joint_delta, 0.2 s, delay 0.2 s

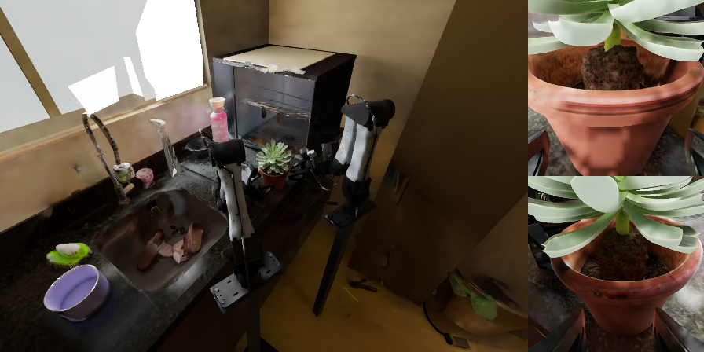R joints -16 94 5 56 -67 -29, 255 -144 71, 58 79 -22, 80 -60 -3, 49. L joints -18 133 42 79 74 9, 302 -39 52, -5 -100 -6, -100 5 4, 96. Camera -302 393 661, 64 -45 -62, -58 -82 0

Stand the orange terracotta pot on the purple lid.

R514552490608530538499 L477520513549459471501
